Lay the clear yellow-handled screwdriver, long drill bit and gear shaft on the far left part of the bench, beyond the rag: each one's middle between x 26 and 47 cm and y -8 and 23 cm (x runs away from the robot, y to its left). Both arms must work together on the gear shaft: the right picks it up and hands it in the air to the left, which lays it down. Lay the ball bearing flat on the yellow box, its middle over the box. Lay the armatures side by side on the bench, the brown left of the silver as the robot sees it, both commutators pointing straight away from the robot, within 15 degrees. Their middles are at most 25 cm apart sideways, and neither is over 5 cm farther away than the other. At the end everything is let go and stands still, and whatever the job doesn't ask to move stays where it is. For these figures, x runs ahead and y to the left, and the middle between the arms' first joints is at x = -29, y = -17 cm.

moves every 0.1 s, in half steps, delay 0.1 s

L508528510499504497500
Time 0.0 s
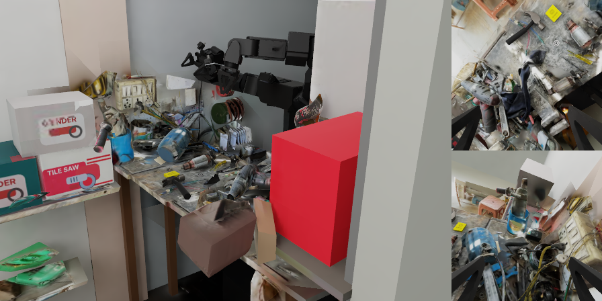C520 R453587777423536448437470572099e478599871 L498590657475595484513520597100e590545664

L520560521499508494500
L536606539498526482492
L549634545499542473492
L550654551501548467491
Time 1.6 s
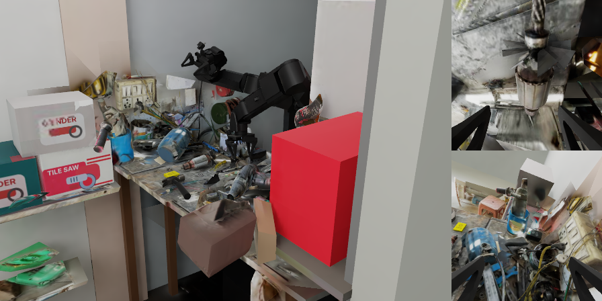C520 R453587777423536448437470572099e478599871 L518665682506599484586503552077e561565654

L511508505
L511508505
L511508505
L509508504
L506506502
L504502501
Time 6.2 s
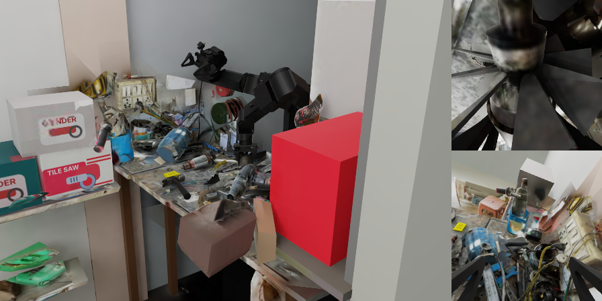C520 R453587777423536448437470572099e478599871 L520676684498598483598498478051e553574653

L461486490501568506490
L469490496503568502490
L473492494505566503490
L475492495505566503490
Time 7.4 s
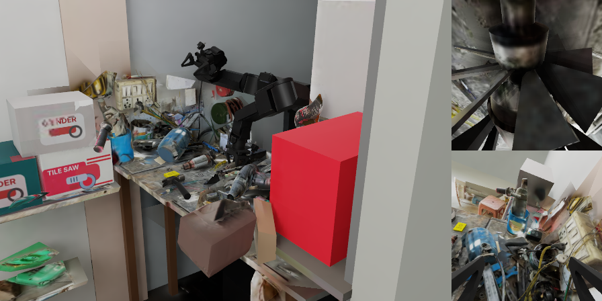C520 R453587777423536448437470572099e478599871 L509679682485599492555502416051e554580649

L501498488
L499498487
L499498487
L501498488
L501498488
L499498487
L501498488496498499520
L501498488496496499520
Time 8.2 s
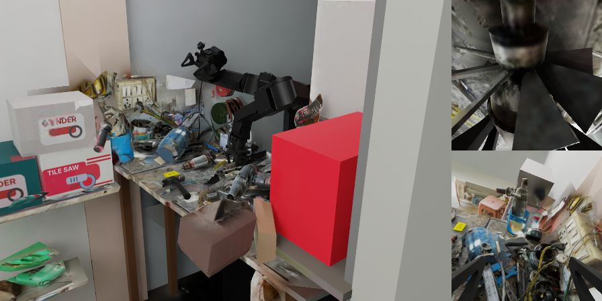C520 R453587777423536448437470572099e478599871 L509679682485599492555502416051e554579650

L498496489497498501518
L499494494
L499494494
L499496497
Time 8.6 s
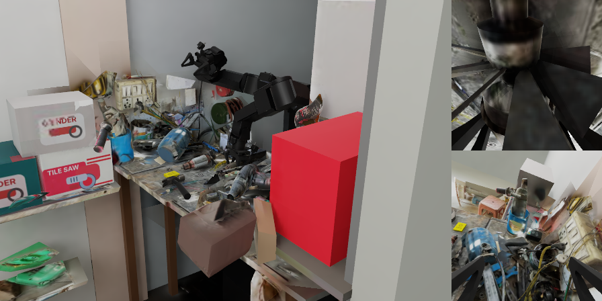C520 R453587777423536448437470572099e478599871 L509680681486599491555500417069e554578650

L499496497
L504466501
L508436506
L507394519507492507486
L507372536519486511486
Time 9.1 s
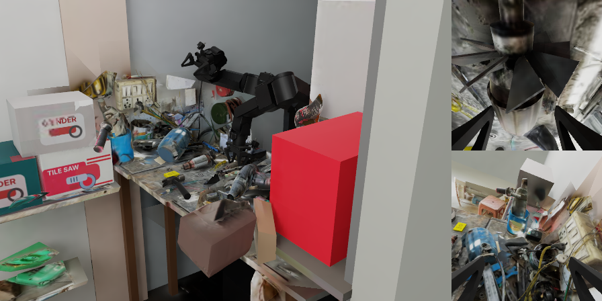C520 R453587777423536448437470572099e478599871 L511670683487599493559501419062e557573651

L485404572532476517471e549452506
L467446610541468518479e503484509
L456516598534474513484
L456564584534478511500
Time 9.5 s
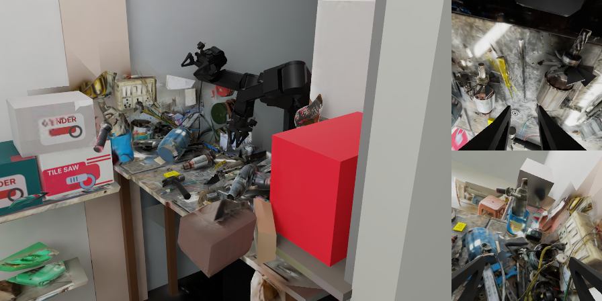C520 R453587777423536448437470572099e478599871 L505656701472595514571530436029e562568652

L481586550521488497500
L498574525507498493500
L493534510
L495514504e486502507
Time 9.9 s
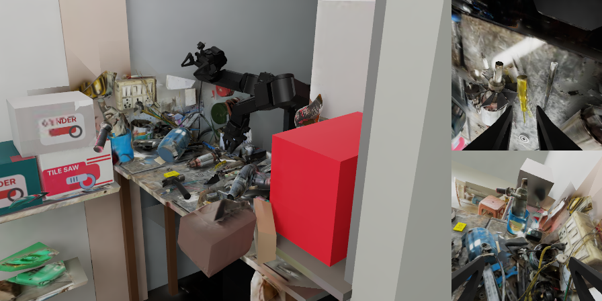C520 R453587777423536448437470572099e478599871 L502668707472594521575535443026e554576651

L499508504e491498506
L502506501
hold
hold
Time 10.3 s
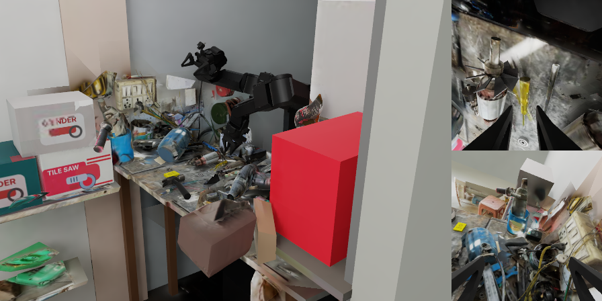C520 R453587777423536448437470572099e478599871 L502669707473594521575535444026e553577651

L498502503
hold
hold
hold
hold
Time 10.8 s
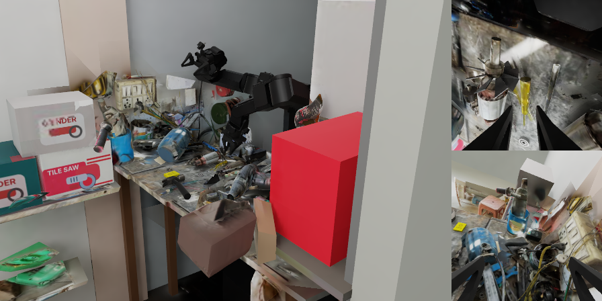C520 R453587777423536448437470572099e478599871 L502669707472594521575534443026e552577652

L484502484497502498500
L469502467493506493500
L450520459491504489500
L443540456488502489500
L455552474493500493500
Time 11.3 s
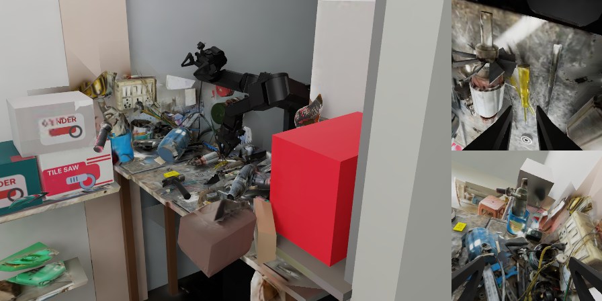C520 R453587777423536448437470572099e478599871 L494672701478596516573527437026e548577655

L480566494e456530519
L499554502e469520513
L506536502
L499520502
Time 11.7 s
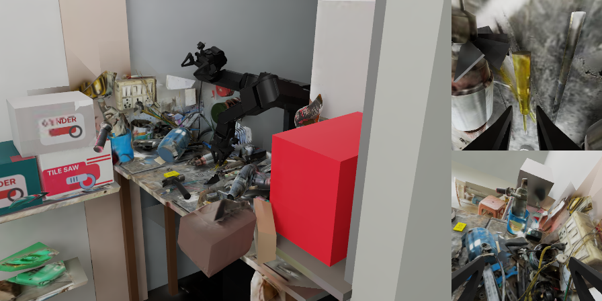C520 R453587777423536448437470572099e478599871 L491680700481597515574524437026e541580658

L501516503
L505512503
L505510503
L505510503e495500504
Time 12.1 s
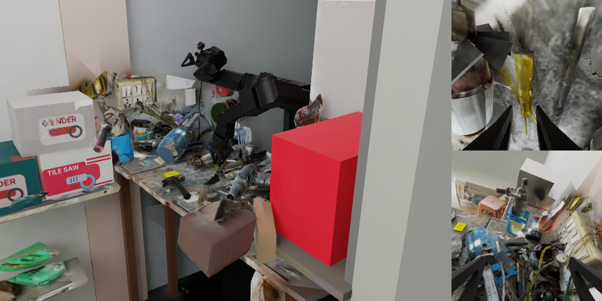C520 R453587777423536448437470572099e478599871 L490681700480597515574525437026e540581659

L505510503e495500504
L507508500
hold
hold
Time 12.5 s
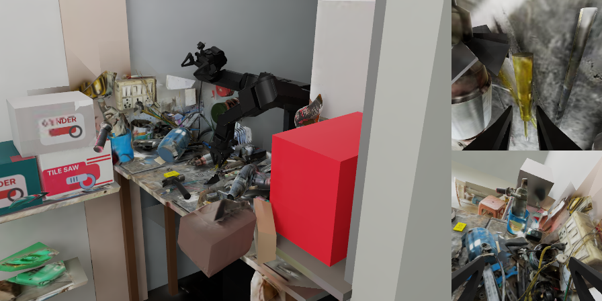C520 R453587777423536448437470572099e478599871 L490682700481597515574524437026e540581659

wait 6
L500504500
L500508500
L500506500
hold
L498500499499500502474
L498500499499500502474
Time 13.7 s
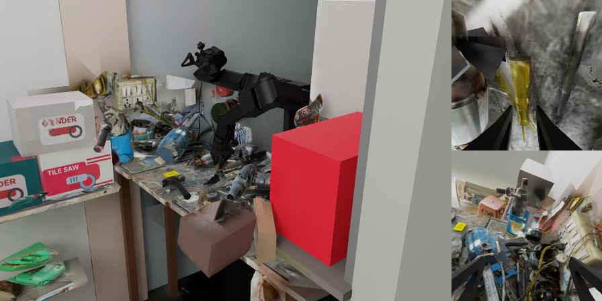C520 R453587777423536448437470572099e478599871 L491683700481597516574524437014e540581659

L500500500500500500487
L500500500500500500487
L498500499499500502487
L505492486
L511484473
L506456473
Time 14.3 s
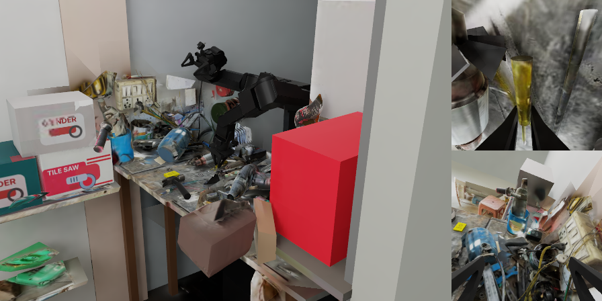C520 R453587777423536448437470572099e478599871 L491683699481597516574525437014e541580659

L503432481e532438507
L475406462498488506490e537424513
L458400430496476507490
L441434390497448505490
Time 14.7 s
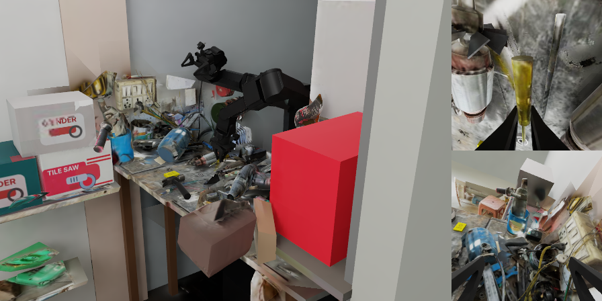C520 R453587777423536448437470572099e478599871 L491671694483597516578523442014e545573659

L427460364496430507490
L425480350494426506490
L429484355497426505490
L430492357497426505490
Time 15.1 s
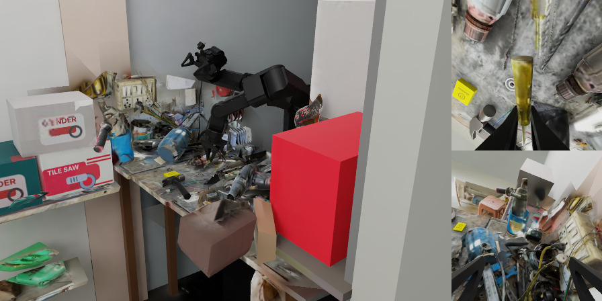C520 R453587777423536448437470572099e478599871 L479666670477597506596524487014e546572659

L434500359496426502490
L436520370494432501490
L435534382493438503490
L458552419494462501490
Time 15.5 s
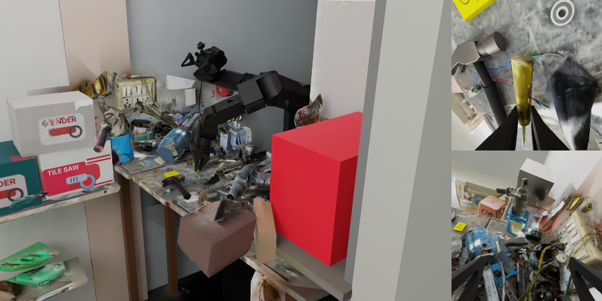C520 R453587777423536448437470572099e478599871 L468670646477597495591523534014e540580659

L479558449494482501490
L489540481498494503490
L491524499
L493510500
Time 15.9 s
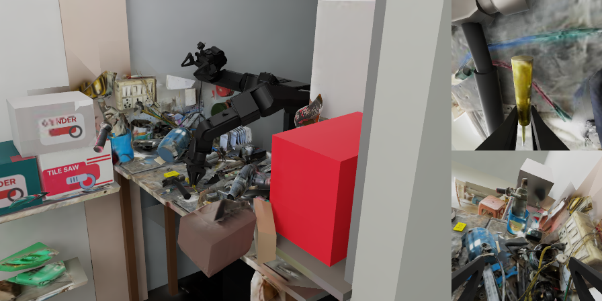C520 R453587777423536448437470572099e478599871 L467680640478597491588524541014e535589660

L493508500
L494510501
L493508503
L493500503e489498512
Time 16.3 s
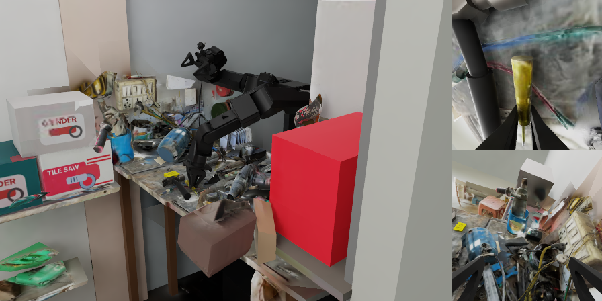C520 R453587777423536448437470572099e478599871 L467682640478597491588524541014e535590660

L492496502e489496512
L493492500
L493490500
L493490500
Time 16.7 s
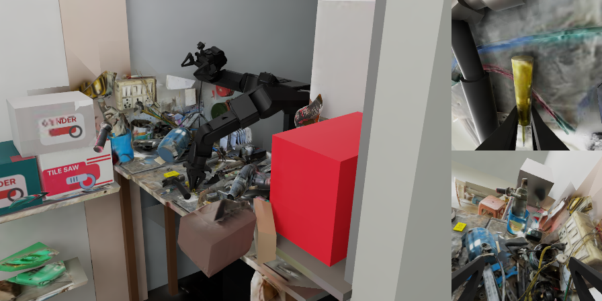C520 R453587777423536448437470572099e478599871 L466683640478597491588524540014e534590661

L494490501
L497494501
L497494501
L497494501
L497496501
L497496501
L498494499
L498496499
L498496499
L498496499
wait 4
L500500500501500498514
L500500500501500498514
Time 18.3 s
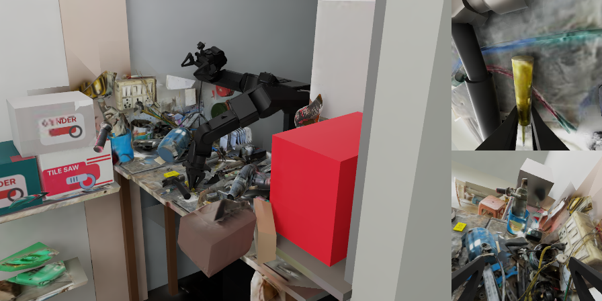C520 R453587777423536448437470572099e478599871 L466682640478597491588524540014e533590661

L497500498500500500512
hold
hold
hold
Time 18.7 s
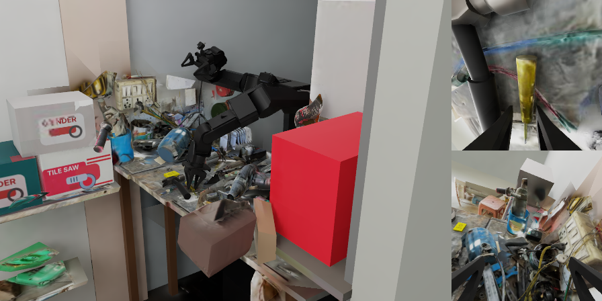C520 R453587777423536448437470572099e478599871 L466682640477597491588524540026e533589661

hold
L509476504
L516448506
L528404523498508499500
L542382531497514501500
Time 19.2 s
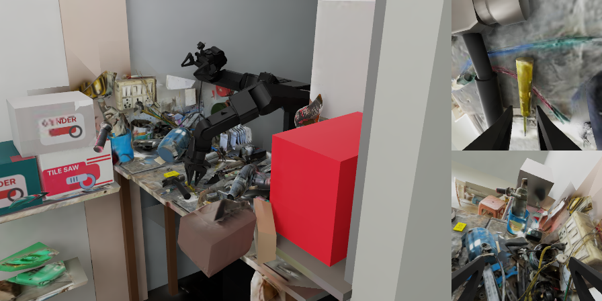C520 R453587777423536448437470572099e478599871 L467673642479597490589524538026e537583662

L562410569496538495500
L573450602493558488500
L581494637496568481500
L581508641493570481500
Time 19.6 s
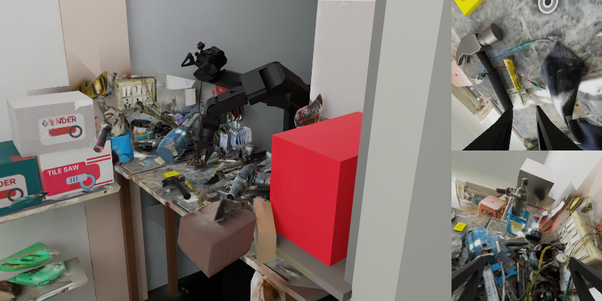C520 R453587777423536448437470572099e478599871 L479660656481597488598520504026e546568662

L580504639495568482500
L577498636494570484500e514480505
L574498637493570486500e502486511
L574504641494572484500
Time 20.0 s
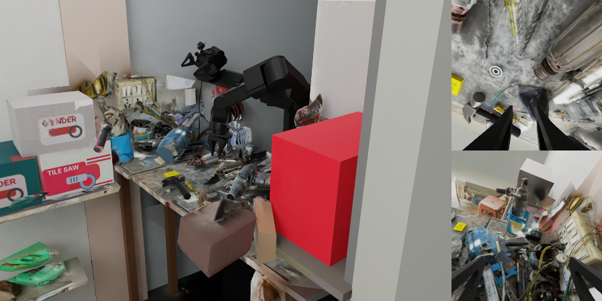C520 R453587777423536448437470572099e478599871 L492660681486599490591509460026e547563665

L570520622493558486500
L559530605496542492500
L540542558499522494500e470532502
L523552527502510494500e475550480
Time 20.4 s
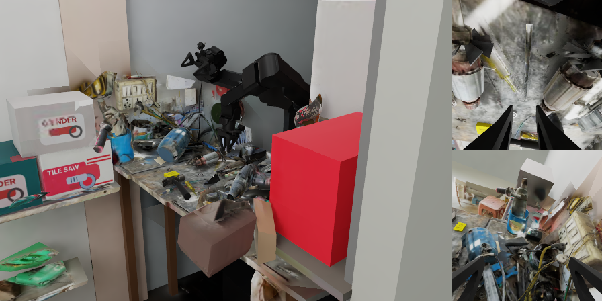C520 R453587777423536448437470572099e478599871 L502664699488598487574500433026e543563669

L511544512506500494500
L507520504
hold
hold
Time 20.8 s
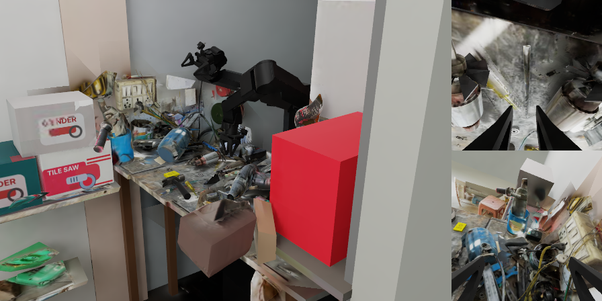C520 R453587777423536448437470572099e478599871 L503670701491599489574499433026e539568668

hold
L502522497
L505544496
L509562494
L512570493e479566474
L504550493e487552479
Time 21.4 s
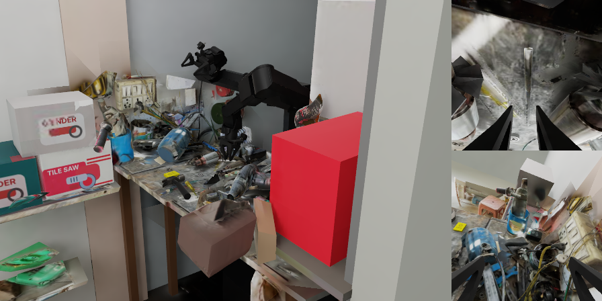C520 R453587777423536448437470572099e478599871 L503678700489599489574500433026e537573666

L502534497
L499516497
L501514498
L504514501
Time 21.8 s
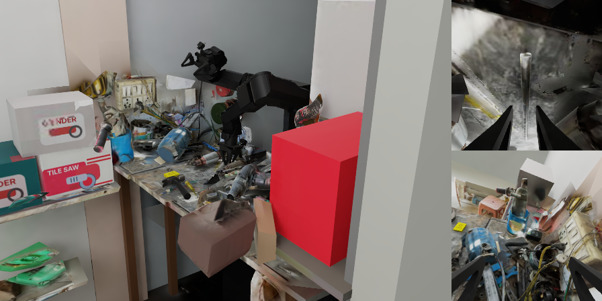C520 R453587777423536448437470572099e478599871 L502682700490599489574500433026e536578665

L504510501
L503508499
L503508499
L503506499
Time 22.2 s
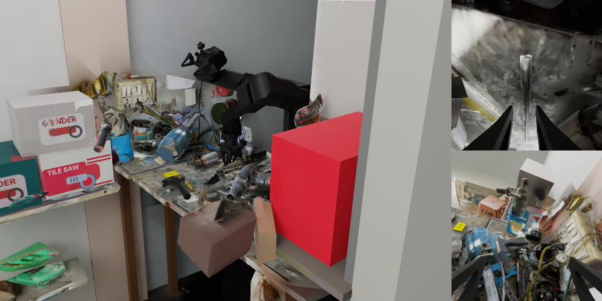C520 R453587777423536448437470572099e478599871 L503683700490599490574500433026e535579664

hold
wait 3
L500504500
L500508500
L502506501
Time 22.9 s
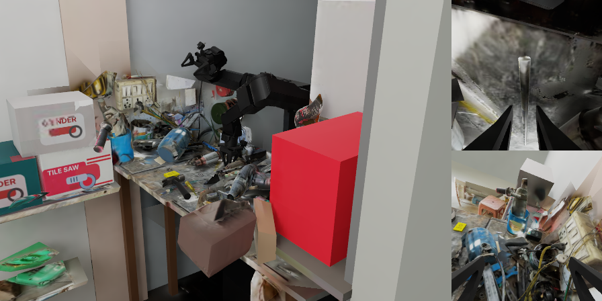C520 R453587777423536448437470572099e478599871 L503683700491599490574500433026e535580664

hold
L500500500499500502474
L500500500499500502474
L504500501501502498488
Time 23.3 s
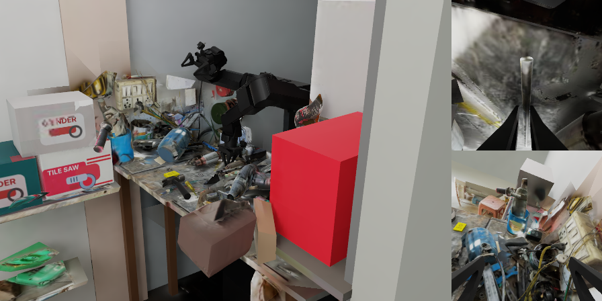C520 R453587777423536448437470572099e478599871 L502684699490599490575501433006e535580664

L504500501501502498495
L503500499500500500495
L502500501498500499495
L502468501
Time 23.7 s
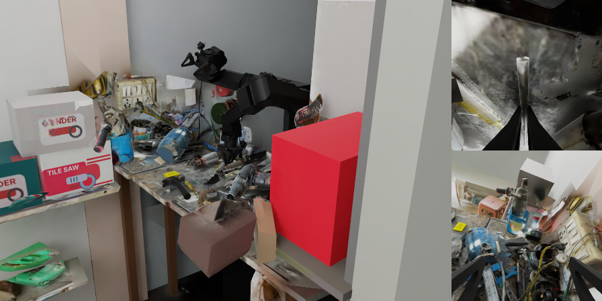C520 R453587777423536448437470572099e478599871 L502684699490599490575501433006e536579664

L500438500
L481392482499492504495
L462360463499480509495
L435392418495454511495
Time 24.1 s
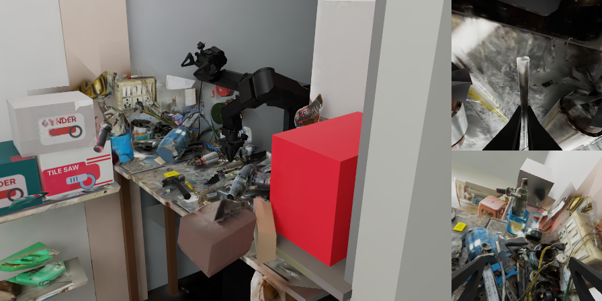C520 R453587777423536448437470572099e478599871 L504669697496599490578497438006e540572665

L415434387495432511495
L408472361493424507495e498506496
L411484356494424506495e482522498
L406492360498422506495
